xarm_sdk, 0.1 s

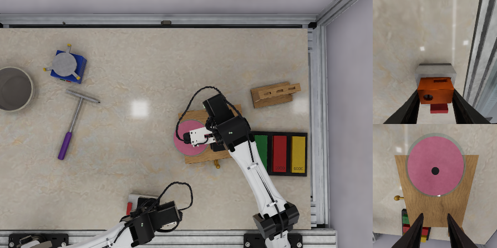R 375 -193 143, -3 11 -99, 99 16 -1, 43. L 126 19 58, 0 1 -100, -99 11 0, 52. Camera 355 -94 1230, 5 -1 -100, 0 -100 1
right.set_servo_cartesian([374.8, -193.4, 142.8, -179.6, -6.4, 99.3])
right.set_gripper_position(385)
left.set_servo_cartesian([125.5, 19.1, 57.9, 179.8, 0.4, -96.1])
left.set_gripper_position(463)

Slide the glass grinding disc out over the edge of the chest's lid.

right.set_servo_cartesian([374.8, -193.4, 142.7, -179.6, -6.4, 99.3])
left.set_servo_cartesian([125.5, 21.4, 52.3, 179.2, 0.9, -96.1])
left.set_gripper_position(636)
